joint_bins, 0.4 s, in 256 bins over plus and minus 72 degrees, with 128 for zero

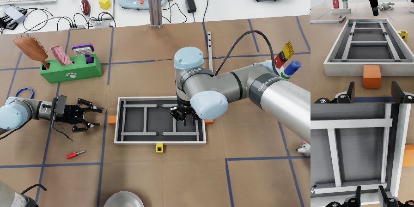R joints 106 -70 104 -110 -91 19, 446 -110 80, -25 -8 -97, -4 -99 9, 29. L joints -61 -121 -115 -84 39 147, 492 254 45, -4 -92 -39, -100 4 0, 57. Camera 203 -18 813, 41 4 -91, -2 -100 -6

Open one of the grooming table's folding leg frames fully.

145 131 124 126 114 67 87 128 128 128 128 128 128 169
